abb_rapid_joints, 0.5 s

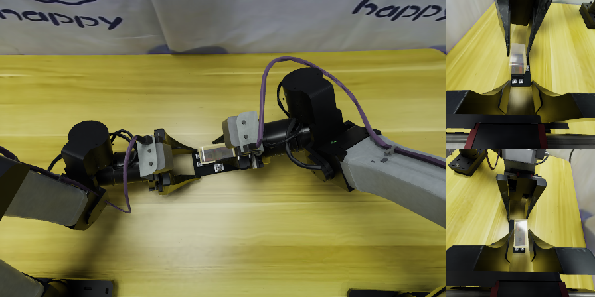R joints 33 110 51 19 -59 -44, 271 27 65, -14 94 -32, 97 20 14, 32. L joints -19 113 20 68 57 22, 255 80 18, 19 -95 -24, -98 -19 0, 50. Camera 143 11 629, 23 2 -97, 3 -100 -1
T_ROB_R: MoveAbsJ [33.2,109.7,50.8,19.4,-59.4,-43.7], vmax, fine, tool0;
T_ROB_R: g_MoveTo 32.0;
T_ROB_L: MoveAbsJ [-18.9,113.4,20.1,67.6,57.2,22.2], vmax, fine, tool0;
T_ROB_L: g_MoveTo 49.8;

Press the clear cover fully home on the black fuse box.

T_ROB_R: MoveAbsJ [33.2,109.4,50.6,19.9,-59.4,-43.8], vmax, fine, tool0;
T_ROB_R: g_MoveTo 18.7;
T_ROB_L: MoveAbsJ [-19.0,113.2,19.9,67.2,55.5,22.1], vmax, fine, tool0;
T_ROB_L: g_MoveTo 34.8;
